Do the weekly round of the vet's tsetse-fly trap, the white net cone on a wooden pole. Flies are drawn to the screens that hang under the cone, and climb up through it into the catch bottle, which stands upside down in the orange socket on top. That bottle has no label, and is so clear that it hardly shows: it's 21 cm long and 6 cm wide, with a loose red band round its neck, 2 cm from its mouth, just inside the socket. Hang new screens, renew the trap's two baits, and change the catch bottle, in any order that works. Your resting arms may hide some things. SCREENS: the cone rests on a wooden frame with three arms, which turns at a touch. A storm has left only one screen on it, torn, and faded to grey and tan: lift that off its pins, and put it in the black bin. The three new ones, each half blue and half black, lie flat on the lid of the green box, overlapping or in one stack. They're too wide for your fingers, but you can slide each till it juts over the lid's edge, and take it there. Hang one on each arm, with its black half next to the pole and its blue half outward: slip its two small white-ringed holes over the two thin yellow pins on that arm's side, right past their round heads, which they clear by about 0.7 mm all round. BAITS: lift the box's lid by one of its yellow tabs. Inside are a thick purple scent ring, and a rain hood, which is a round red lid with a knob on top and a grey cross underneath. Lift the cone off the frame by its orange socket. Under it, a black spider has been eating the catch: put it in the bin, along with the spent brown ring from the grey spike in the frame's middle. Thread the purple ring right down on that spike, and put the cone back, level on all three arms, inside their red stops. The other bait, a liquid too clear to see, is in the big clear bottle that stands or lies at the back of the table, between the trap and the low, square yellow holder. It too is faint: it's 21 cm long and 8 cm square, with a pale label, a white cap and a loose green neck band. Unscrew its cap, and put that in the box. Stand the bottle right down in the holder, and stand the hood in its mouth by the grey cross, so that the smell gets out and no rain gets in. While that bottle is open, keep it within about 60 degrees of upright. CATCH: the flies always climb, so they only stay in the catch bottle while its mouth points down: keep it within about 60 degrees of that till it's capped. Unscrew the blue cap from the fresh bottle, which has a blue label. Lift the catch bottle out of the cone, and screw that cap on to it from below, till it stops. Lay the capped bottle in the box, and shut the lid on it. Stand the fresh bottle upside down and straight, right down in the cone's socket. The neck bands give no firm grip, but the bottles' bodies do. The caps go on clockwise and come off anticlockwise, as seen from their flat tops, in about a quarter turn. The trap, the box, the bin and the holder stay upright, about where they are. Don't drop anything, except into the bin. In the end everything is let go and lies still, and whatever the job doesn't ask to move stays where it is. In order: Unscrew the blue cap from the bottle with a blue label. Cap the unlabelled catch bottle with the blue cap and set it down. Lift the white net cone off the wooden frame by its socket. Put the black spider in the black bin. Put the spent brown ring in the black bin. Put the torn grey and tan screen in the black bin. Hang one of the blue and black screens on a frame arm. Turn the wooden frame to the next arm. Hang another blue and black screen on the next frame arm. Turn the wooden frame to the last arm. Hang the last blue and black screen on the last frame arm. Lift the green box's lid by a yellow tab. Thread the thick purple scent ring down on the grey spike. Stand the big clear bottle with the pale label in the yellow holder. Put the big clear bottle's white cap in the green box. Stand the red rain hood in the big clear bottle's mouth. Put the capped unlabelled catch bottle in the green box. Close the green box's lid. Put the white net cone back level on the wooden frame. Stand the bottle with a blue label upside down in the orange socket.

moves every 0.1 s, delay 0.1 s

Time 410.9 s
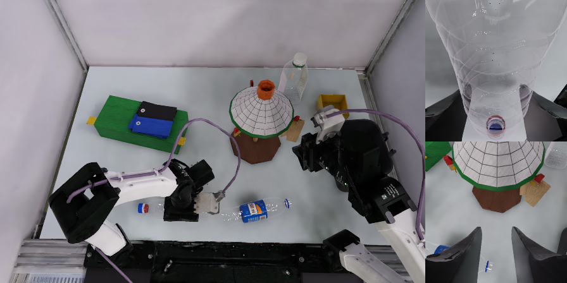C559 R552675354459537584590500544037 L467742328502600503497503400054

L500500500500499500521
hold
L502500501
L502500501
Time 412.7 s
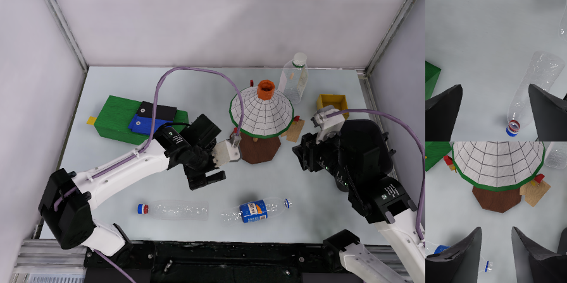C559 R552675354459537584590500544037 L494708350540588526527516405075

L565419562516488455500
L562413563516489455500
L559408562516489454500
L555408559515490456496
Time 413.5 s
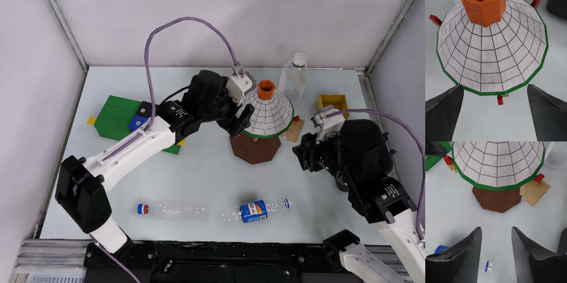C559 R552675354459537584590500544037 L522678380572543554557505418072

L515453515508500483500
L510459510508501487500
L508462508508501489500
L507463508508501489500
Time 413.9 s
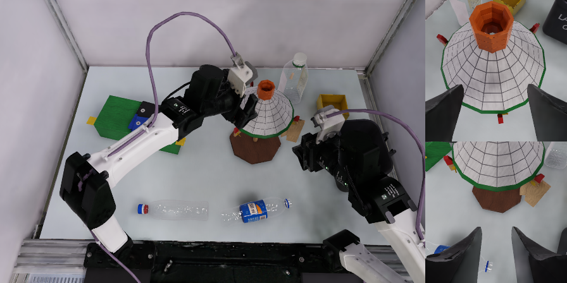C559 R552675354459537584590500544037 L525674383574537555559501419072

L507464508508501490500
L506467507507501491500
L504477505506501494500
L502488502503501496500
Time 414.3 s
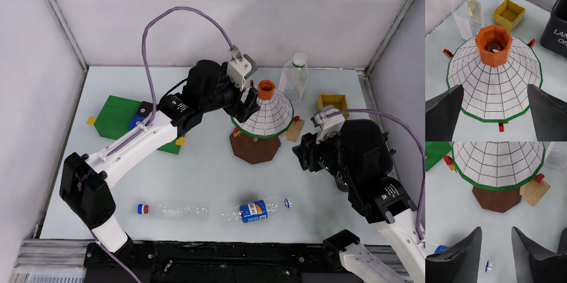C559 R552675354459537584590500544037 L526666385577529557559501419072

L501498500
hold
L499503499
L499504499
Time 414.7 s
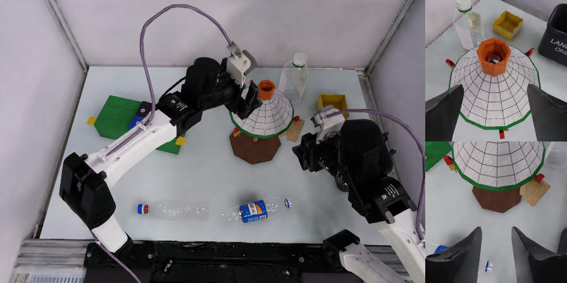C559 R552675354459537584590500544037 L527664386578525557558501419072

L498505499
L498505499
L499505499
L499504499
L499504499
L499504499
L510507506
L521509513
L529511519
L532508522
L531501518
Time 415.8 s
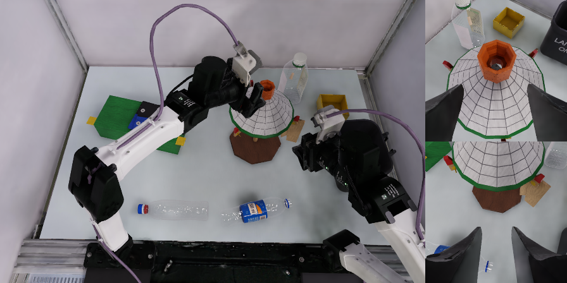C559 R552675354459537584590500544037 L531669390578528556558500419072

L529495516503500498500
L522490511503500498500
L514490507503500498500
L508490503503499498500
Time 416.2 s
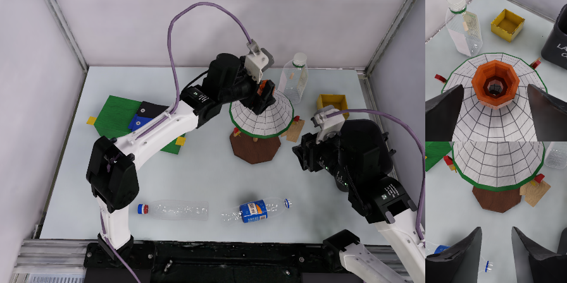C559 R552675354459537584590500544037 L538671394579529555557500418072

L506489501503499498500
L506488502503499498500
L506489501503499498500
L505489502503499498500
L504493502
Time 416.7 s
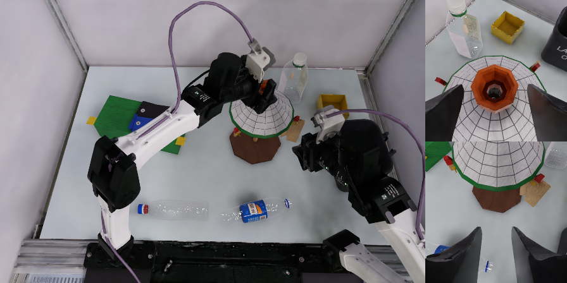C559 R552675354459537584590500544037 L539670394579528555557500418072

L502497502
L501500502
hold
hold
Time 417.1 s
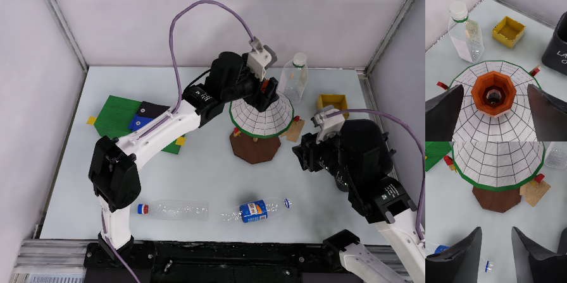C559 R552675354459537584590500544037 L540669394578526556558501419072

hold
hold
L500500500500501500460
L500500500500501500460
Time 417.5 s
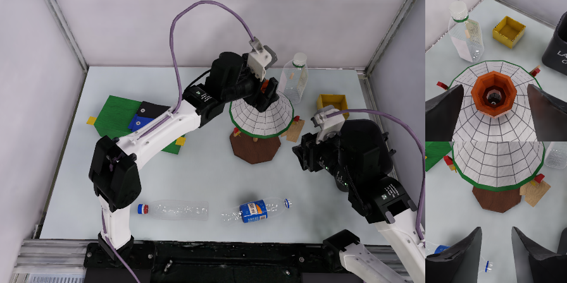C559 R552675354459537584590500544037 L540669394578526556558501419066

L500500499500500500460
L500500500500500500460
L500500500500500500460
L500500499500500500460
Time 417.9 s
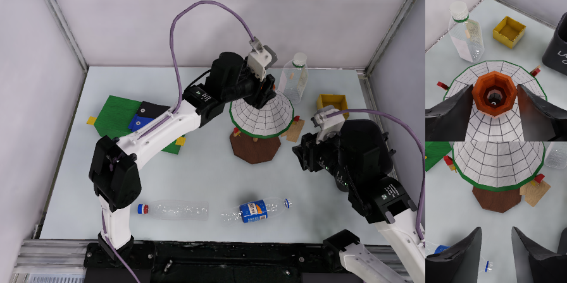C559 R552675354459537584590500544037 L540669395578526556558501419048

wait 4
L497493497497501503490
L495485494494501506490
L495468494495500505490
L494458494496500504490
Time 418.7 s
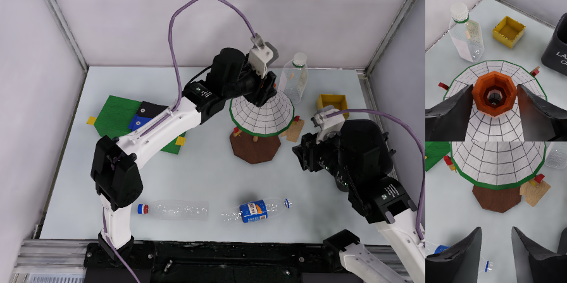C559 R552675354459537584590500544037 L540665395578527556558501419048

L495455496499500502490
L498456499500500500490
L498479499
L498499498497500503490
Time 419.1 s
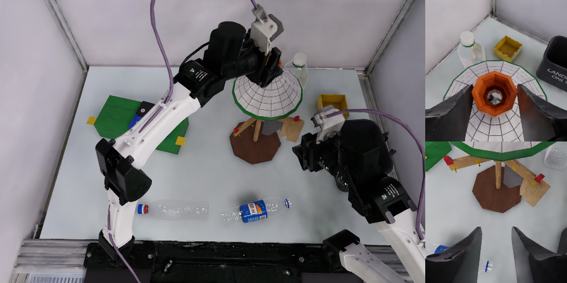C559 R552675354459537584590500544037 L541645395579521557558502419048

L485518509496496505490
L474521523498493504490
L456519540499488502490
L440511552501485501490
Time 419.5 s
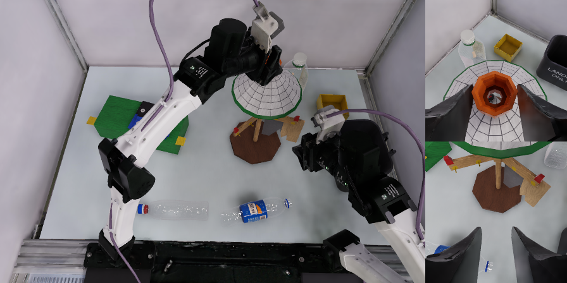C559 R552675354459537584590500544037 L539649397578526558559501420048

L432493559506483497490
L435481558510484495490
L442490556510485496490
L447500556508485497490
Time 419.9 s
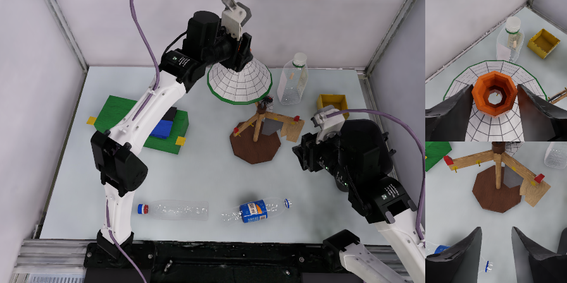C559 R552675354459537584590500544037 L521653417566526570573501431048

L454516556506485498490
L460530557504485499490
L466547555502486500490
L469553552502486499490
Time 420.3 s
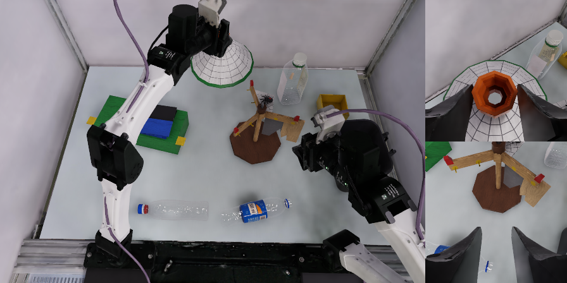C559 R552675354459537584590500544037 L508656433556520580582503442048

L470560547502485499490
L470562545503484498490
L472568538502485498490
L473573533502485498490
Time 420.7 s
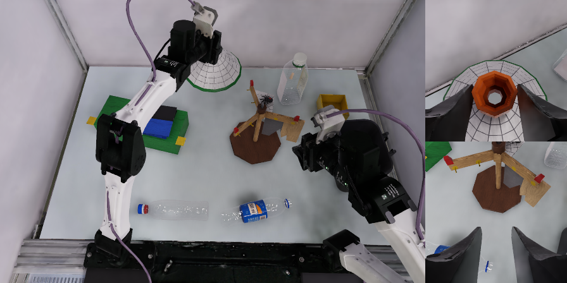C559 R552675354459537584590500544037 L501678446545523586588502453048

L475573524501487499490
L476569517501488499490
L480556511501491499490
L484546508502494499490
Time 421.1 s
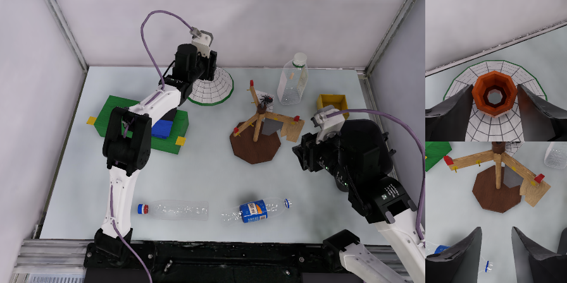C559 R552675354459537584590500544037 L497704451536528589592502462048

L487531506502496499490
L488523505502496499490
L488513504502497499490
L489507503502497499490
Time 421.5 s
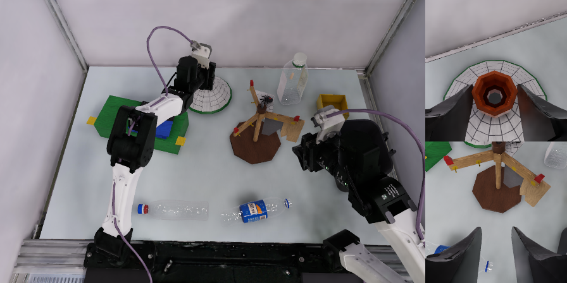C559 R552675354459537584590500544037 L496715452534528590593501464048

L489504503501497500490
L489505502
L488506502
L489506502
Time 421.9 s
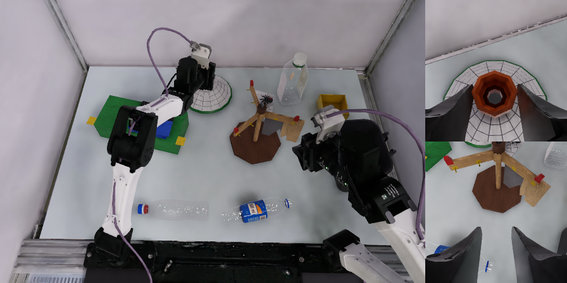C559 R552675354459537584590500544037 L496715452534526590593501464048

L490506501
L492505500
L496504500
L500501500
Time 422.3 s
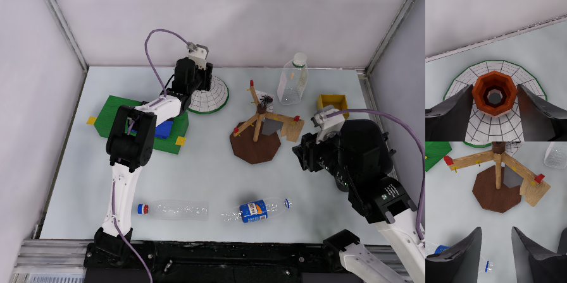C559 R552675354459537584590500544037 L493716453532527591594501467048

hold
hold
hold
R501497511492507500500 L501499500500500500522
R502494521484514500500 L501499500500500500522
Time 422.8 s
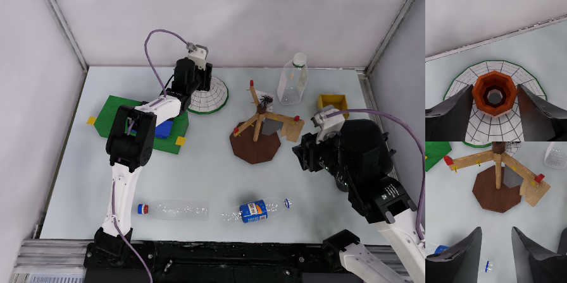C559 R552674354459537584590500544037 L493716453532527591594501467048

R496489544478521498500 L501500500500500500521
R492493559474524496500
R489506567474526494500 L501501499
R489516567475526493500 L501501499
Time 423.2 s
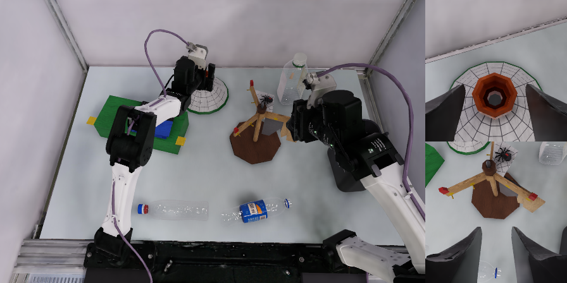C559 R547667372472550582596507529037 L493716453532526591594501467068

R490528561478524492500 L496497485
R490529557482522492500 L491493471
R493530543486518493500 L491490452497502501500
R495530530488514493500 L494471443497503501500
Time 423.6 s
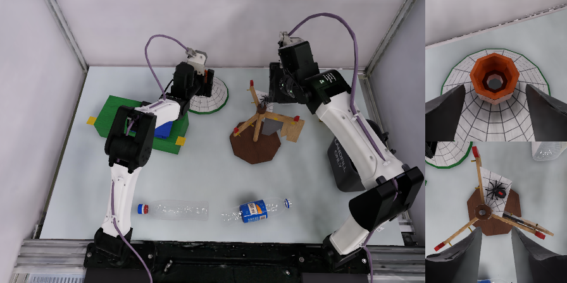C559 R540674398490566574600507507037 L491722447531532590594502467068

R502521509491509494500 L513442444501507499492
R505510498494506495500 L530430444502510499492
R507504491496503495500 L540434437500513500487
R507502491497502495500 L540448429495514502492
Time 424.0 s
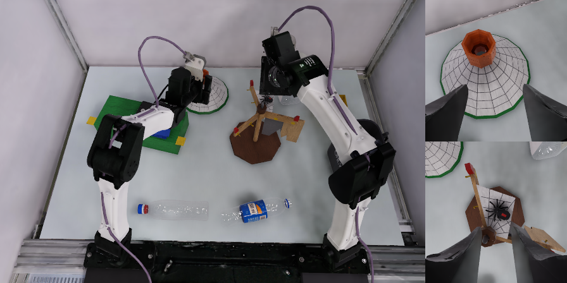C559 R538680405497571570600505498037 L493708432536531588592502462060

R506503491497502495500 L529463423492513504487
R505503492497502495500 L522469422491512505492
R504502493498501496500 L515475419491512505488
R503502495 L511477418491512505492
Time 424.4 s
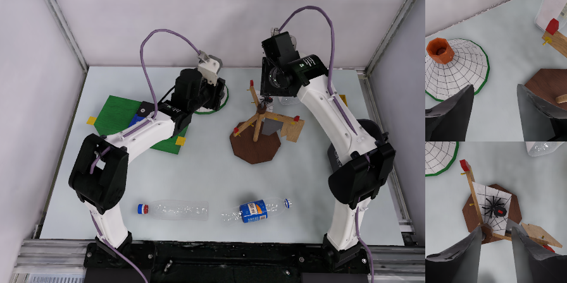C559 R539680404500572569600503497037 L505691411548532582586502449047

R502503498 L504482417491512506490
R502503499 L499485416490512506495
R501502499 L495487415491513506500
R500502499 L492489414492513506500
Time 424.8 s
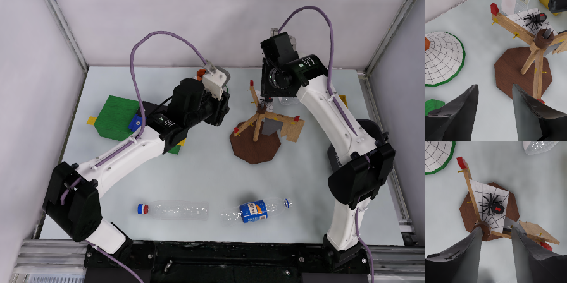C559 R540680403502573569600501496037 L508680387557536574579502439037

R500502499 L491493427494512505500
R500502499 L490497440495510504500
R500502499 L491506464495506504500
R500502499 L493514479495503504500
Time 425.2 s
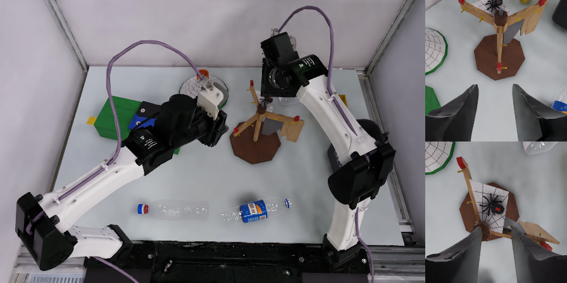C559 R540680403502573569600501496037 L506672367565536567571502430037

L496516488495502504500
L497515490495502504500
L498510491496502503500
L499509492497502502500
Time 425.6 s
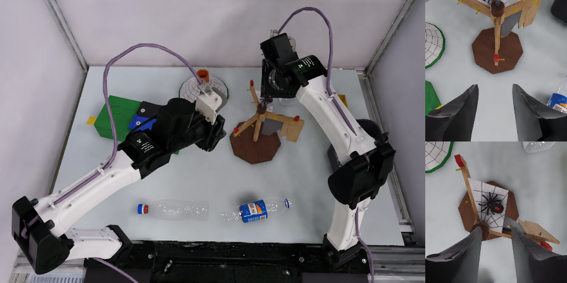C559 R540681403502573568600501496037 L505674364564539566571502430037

L499506493497502502500
R499498500 L499504495
R499498500 L499501497
R499498500 L500498498
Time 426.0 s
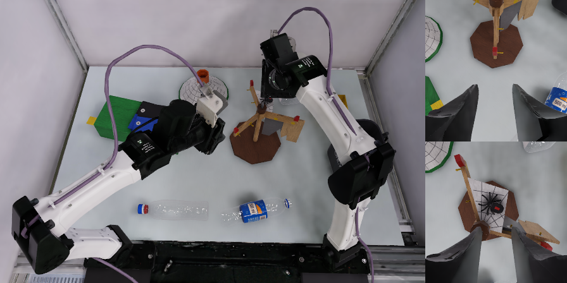C559 R540681403502573568600501496037 L505676363564542565571502429037

L501497499
R499498500 L501496499
L501497500
L501498500
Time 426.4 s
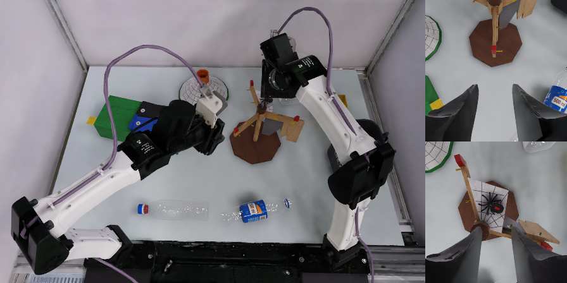C559 R540681403502574568600501496037 L505676363564543564570502429037

L501498500
L500498501
L500498501
hold
L500498501
hold
L500498501
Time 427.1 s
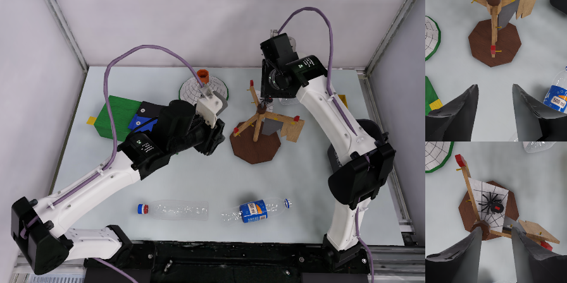C559 R540681403502573568600501496037 L505676362564543564570501428037

L500498501
hold
R501509510501500501500
R502519518503501502500
R503525520
R503526520
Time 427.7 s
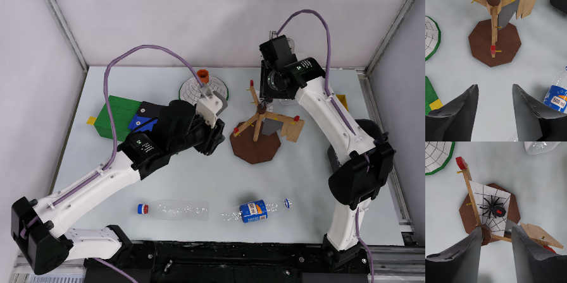C559 R539684404502573568600501497037 L505676362564543564570501428037

R504522518501500501500
R505522515500500501500
R504518511
R504516508
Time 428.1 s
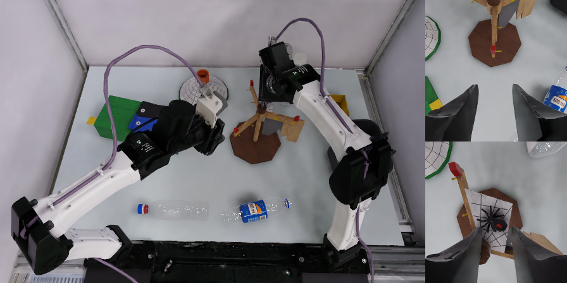C559 R539690407501572569600502497037 L505676362564543564570501428037

R504510507
R504509507
R505510505
R505510505
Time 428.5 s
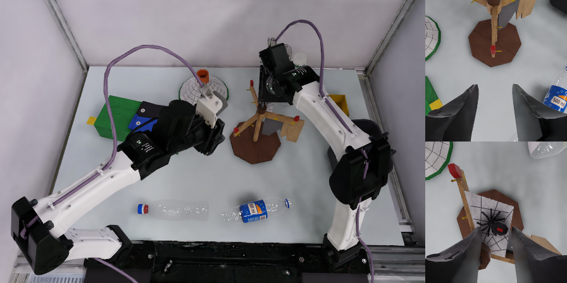C559 R539691408500572570600503497037 L505676362564543564570501428037

R504510504
R502510503
R500509501
R499505501
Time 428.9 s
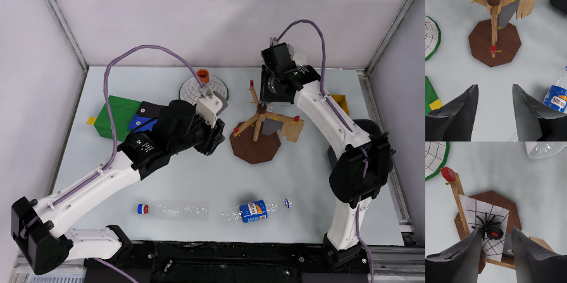C559 R541692409501572569600502496037 L505676362564542564570501428037

R500503500
R500503500
R500503499
R500502499
R500502499
R500502499
R500502499
R500502499
R500502499
R500502499
R500502499499501499463
R500502499499501499463
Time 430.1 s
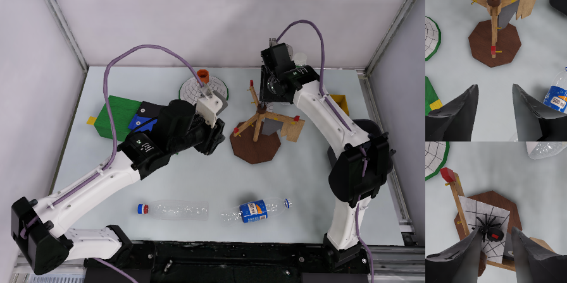C559 R540692409500572569600503497030 L505676362564542564570501428037

R501502498499501499476
R502502498499501499477
R503502499499501498477
R502502498
R502502498
R503502499
R503502499
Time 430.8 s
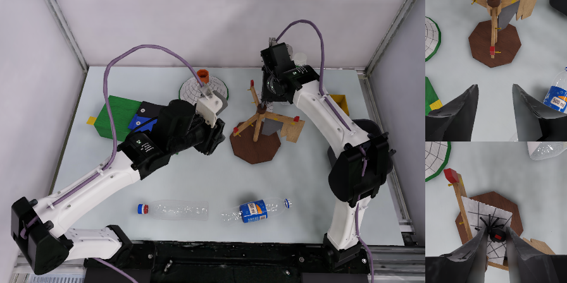C559 R540692410500572569600503497024 L505676362564542564570501428037

R503502499
R503502499
R503502499
R503502499
R502502499
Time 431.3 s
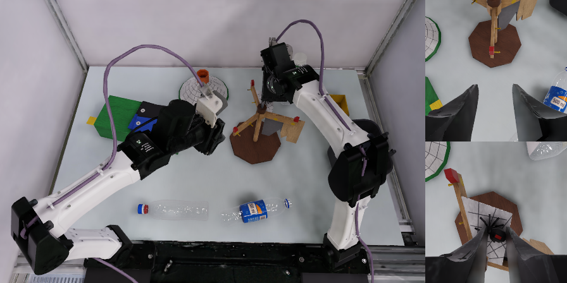C559 R540692410501572569600502496024 L505676362564542564570501428037

R502502499
R501502499
R501502499
R501502499
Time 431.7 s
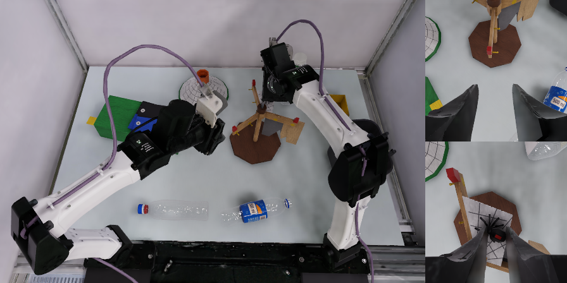C559 R541692410501572569600502496023 L505676362565542564570501428037

R501502499
R501502499
R501502499
R501502499
R501502499
R503491494497500499490
R505480489494500498490
R502466494497500500490
R498454499502499502490
R496458502505499504481
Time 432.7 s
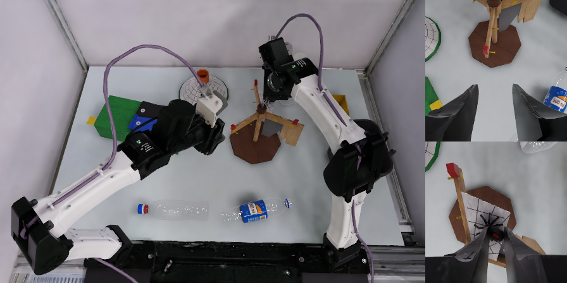C559 R542691409506577564600497495019 L505676362565542564570501428037

R494462503507498506481
R513471501508505504481
R529476502509511501490
R550476499510518499490
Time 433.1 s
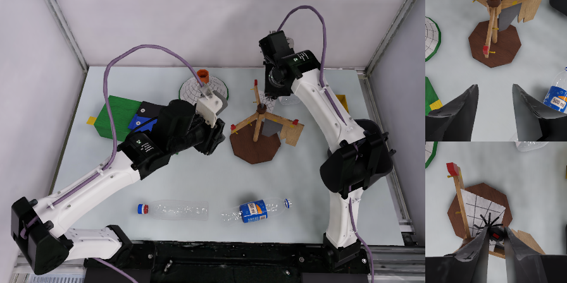C559 R544688408509578563600494493019 L505676362565542564570501428037

R566474494511523498490
R575467486514526498490
R577461481516527497490
R576462476517528496490
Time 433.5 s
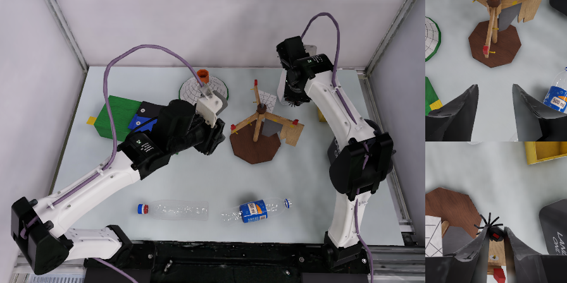C559 R565692405530578555595483472019 L505676362565542564570501428037

R573466475517528495490
R570473470516527494490
R567477468515526493490
R561478465515525493490
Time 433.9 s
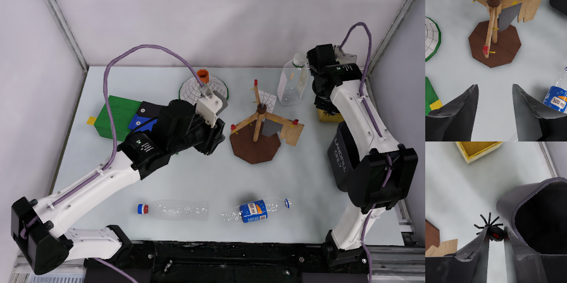C559 R590691394552572545581474448019 L505676362565542564570501428037

R557477466516524493490
R545478471516519495490
R534480476516515496490
R518479490516509498490
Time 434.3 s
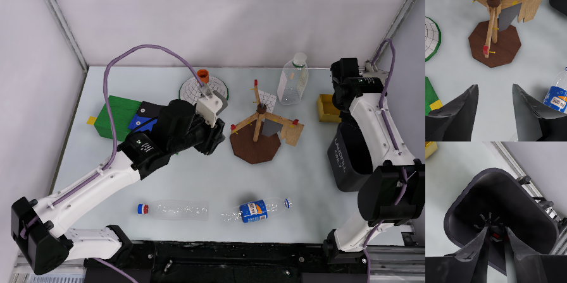C559 R608692380567567531565466432019 L505676362565542564570501428037

R508479501516505499490
R502479508516502500490
R500480509515502501490
R500481508515501501490
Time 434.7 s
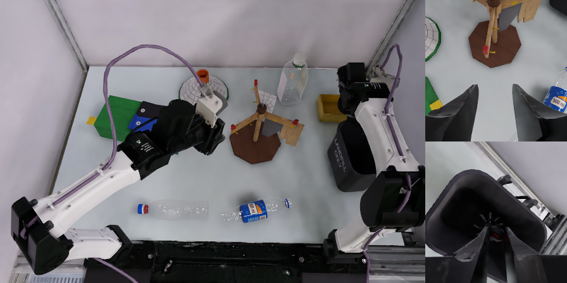C559 R611691377571565528561465428019 L505676362565542564570501428037

R499481508515501501490
R499482507513501501490
R499486506510501501490
R500493505506500501490
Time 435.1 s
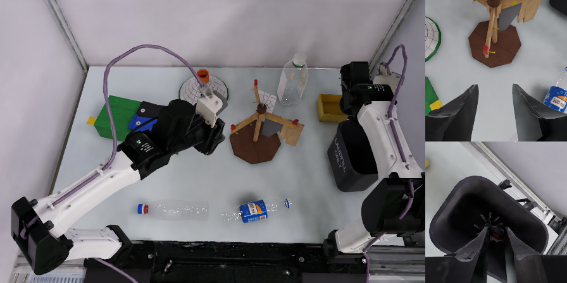C559 R611687378571562534560472425019 L505676362565542564570501428037

R500499504
R500501503
hold
R500502499
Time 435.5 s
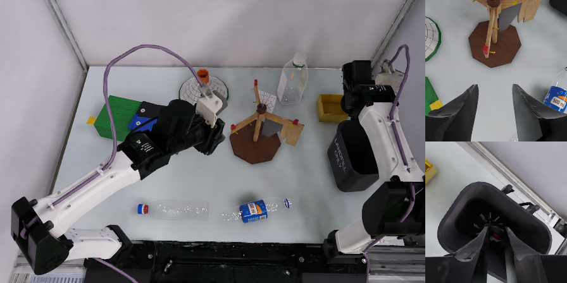C559 R611685380571560536560476423019 L505676362565542564570501428037

R499502499
R499502499
R499502499
R499502499
R499502499
R499502499
R499502499
R499502499499499500531
R499502499499500500531
R499501499499500500529
hold
